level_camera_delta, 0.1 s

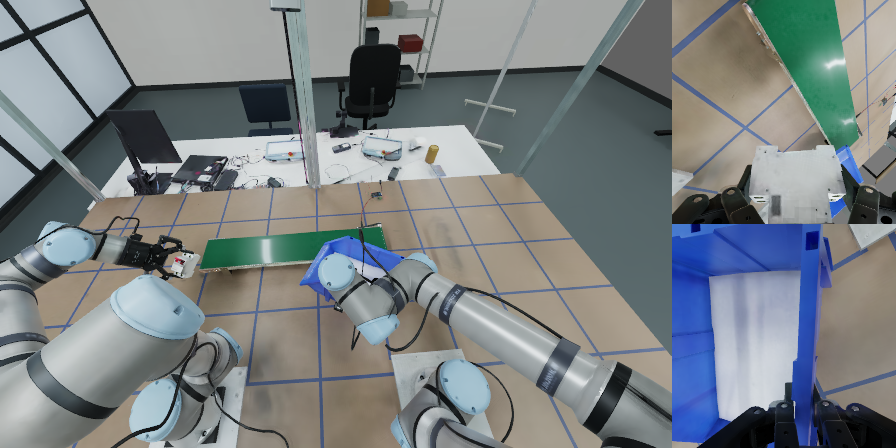R 25 755 346, 11 95 29, -35 30 -88, 17. L -493 704 421, 65 74 18, 37 -52 77, 77. Camera 971, -1 77 64, 100 2 0

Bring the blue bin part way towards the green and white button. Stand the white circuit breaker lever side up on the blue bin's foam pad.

R389518482500461500483 L555493496471476494460
